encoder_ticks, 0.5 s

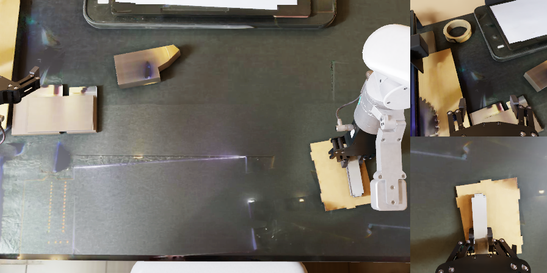R joints 92 42 -126 -89 -15 -47 53, 343 -221 16, -24 -1 -97, -9 100 1, 18. L joints 3 11 -24 -116 23 53 -58, 458 335 136, 78 -18 -60, -24 -97 -3, 71. Camera 151 15 856, 27 2 -96, 1 -100 -2
3097,2521,610,1034,1873,1512,2646,18,2078,2170,1773,727,2307,2650,1393,71

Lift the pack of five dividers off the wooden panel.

3132,2481,600,1060,2050,1578,2742,2,2154,2158,1825,668,2332,2532,1425,63
